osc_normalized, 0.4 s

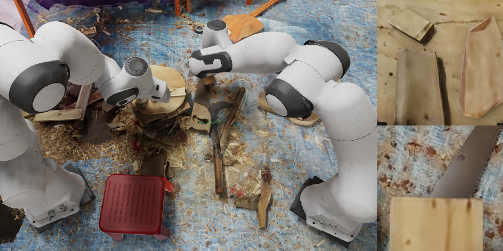R 526 -42 102, -1 5 -100, 41 -91 -5, 56. L 366 205 142, 21 5 -98, -14 -99 -7, 75. Camera -234 14 1115, 45 1 -90, 5 -100 1

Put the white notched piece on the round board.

[-0.078, 0.301, 0.105, 0.017, -0.010, -0.021, -0.30, -0.297, -0.042, -0.112, -0.030, -0.128, 0.062, -0.98]
